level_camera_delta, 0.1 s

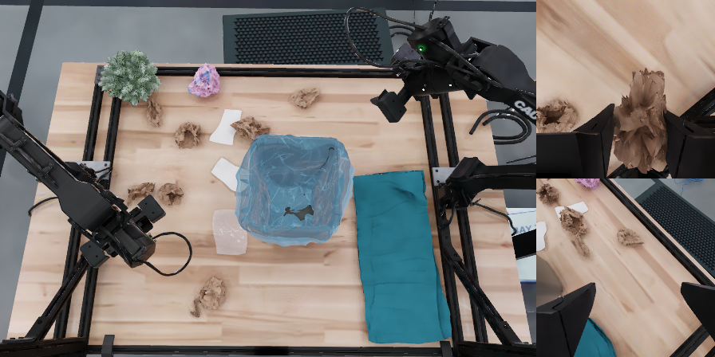R 261 770 472, -44 82 36, 63 0 78, 79. L -300 923 177, 0 100 1, -76 1 -65, 32. Camera 1019, 1 95 32, 100 -1 0

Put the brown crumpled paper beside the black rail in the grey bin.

R500500500500500500501 L514487504498496496468
